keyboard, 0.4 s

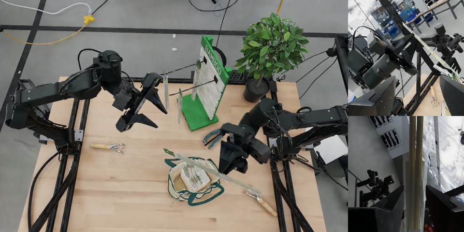R 126 606 122, -56 -12 -82, -25 -92 30, 21. L -39 591 264, 79 9 -61, -54 58 -61, 44. Camera 1032, 0 91 42, 100 0 0

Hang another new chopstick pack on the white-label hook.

R> a1 r17 s36 i7 q13 j26 x12 L> a1 r46 s86 i8 e25 l21
